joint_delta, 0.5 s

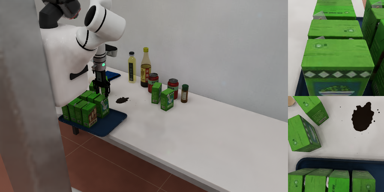R joints 132 98 -28 98 143 -9 -106, 242 -10 137, 8 7 -99, 1 -100 -7, 47. L joints -21 -88 157 50 31 49 -45, 195 148 14, 0 -72 -69, -100 1 0, 0. Camera -659 -744 788, 75 42 -51, 49 -87 0

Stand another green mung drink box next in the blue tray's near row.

R496517515387420457393509
